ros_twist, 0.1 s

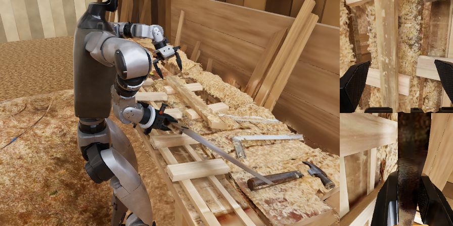R 179 -206 105, 84 20 -51, 47 20 86, 17. L 279 154 135, 31 -26 -91, -95 -8 -30, 80. Camera -47 -940 560, 25 85 -47, 96 -28 0

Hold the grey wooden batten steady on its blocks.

right_twist: {linear: {x: 0.000, y: 0.007, z: -0.038}, angular: {x: 0.41, y: -0.51, z: -0.42}}
right_gripper: {position: 0.000}
left_twist: {linear: {x: 0.001, y: -0.003, z: 0.001}, angular: {x: 0.00, y: 0.00, z: 0.00}}
left_gripper: {position: 0.080}
